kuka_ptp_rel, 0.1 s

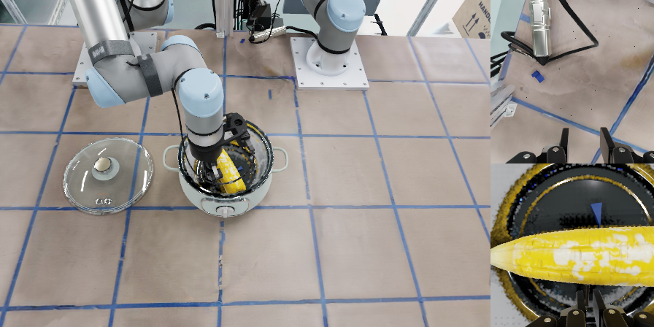R joints 112 -70 105 -125 -91 -92, 480 -42 75, 0 0 -100, 91 40 0, 12. L joints -160 -54 -143 -64 91 -184, -30 73 155, 6 -13 -99, 92 39 0, 33. Camera 867 0 804, -49 6 -87, 3 100 6

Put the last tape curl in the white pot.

R: PTP_REL {A1 0.02, A2 -0.95, A3 -0.79, A4 1.80, A5 0.00, A6 0.01}
R: GRIP(32.1)
L: PTP_REL {A1 -2.69, A2 -1.18, A3 0.27, A4 0.78, A5 0.48, A6 -2.66}
L: GRIP(32.4)
